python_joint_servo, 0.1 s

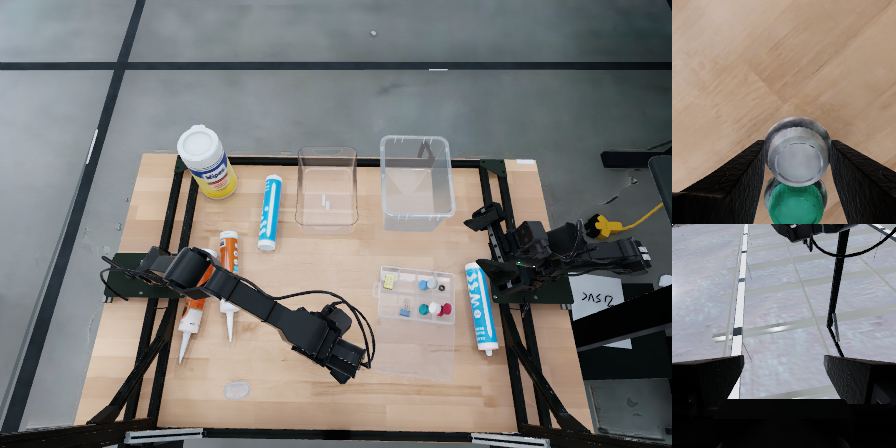R joints 6 0 1 31 1 5, -13 -258 326, -5 85 53, -99 -13 10, 80. L joints -24 131 109 -62 -7 -72, -181 32 59, 6 -14 -99, -68 -73 6, 34. Camera -289 9 1040, 40 0 -92, 1 -100 0
right.servo_j([0.104, 0.000, 0.022, 0.540, 0.021, 0.093])
right.gripper.move(0.080)
left.servo_j([-0.416, 2.290, 1.898, -1.086, -0.129, -1.258])
left.gripper.move(0.034)

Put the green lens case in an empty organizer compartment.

left.servo_j([-0.385, 2.233, 1.876, -1.009, -0.213, -1.107])
left.gripper.move(0.000)
